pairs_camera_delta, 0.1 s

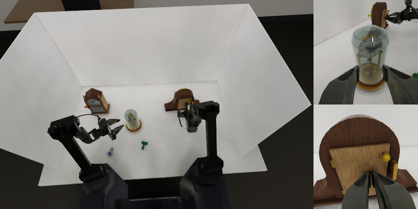R 208 -1 1176, -3 -74 67, 100 -4 0, 0. L -229 119 1063, 78 -37 51, 60 68 -42, 39. Camera 1092, -2 -53 -85

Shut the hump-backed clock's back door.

R: position x=+0 y=+5 z=-1 rotation rx=-0.3 ry=+0.0 rz=-0.1 | L: position x=+0 y=+0 z=+0
